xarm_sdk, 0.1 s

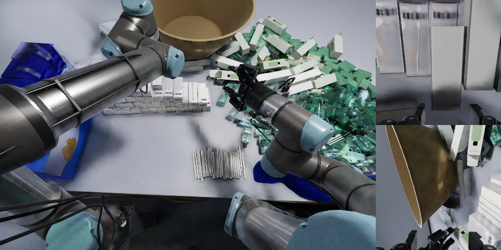R 470 -117 274, 79 52 -32, -44 11 -89, 67. L 639 155 168, 26 1 -97, -3 100 0, 59. Camera 76 1 750, 42 3 -91, 3 -100 -2
right.set_servo_cartesian([469.8, -116.8, 274.5, -109.9, 18.7, -63.2])
right.set_gripper_position(650)
left.set_servo_cartesian([638.6, 155.1, 168.2, 179.8, 15.1, -178.6])
left.set_gripper_position(573)

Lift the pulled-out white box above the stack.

right.set_servo_cartesian([476.1, -99.3, 266.2, -108.1, 14.1, -57.2])
right.set_gripper_position(656)
left.set_servo_cartesian([639.3, 155.3, 144.2, 179.7, 15.1, -178.6])
left.set_gripper_position(578)
